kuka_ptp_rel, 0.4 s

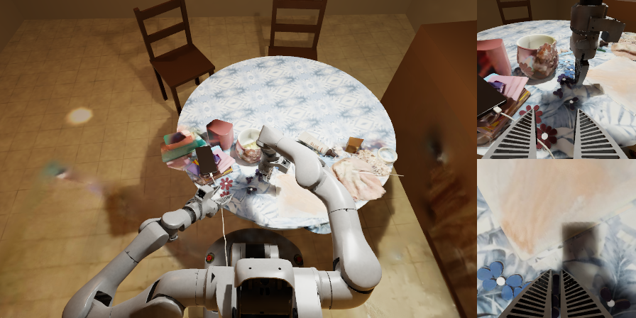R joints 24 3 -130 -43 -104 58 -43, 576 -58 15, 0 0 -100, -88 48 0, 9. L joints 109 63 -23 -148 -68 43 9, 437 138 142, 67 -47 -58, -57 -82 0, 59. Camera -122 35 1264, 54 3 -84, 2 -100 -3

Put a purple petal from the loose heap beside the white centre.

R: PTP_REL {A1 2.76, A2 -0.99, A3 1.91, A4 -2.98, A5 3.22, A6 4.19, A7 2.80}
R: GRIP(5.8)
L: GRIP(60.5)
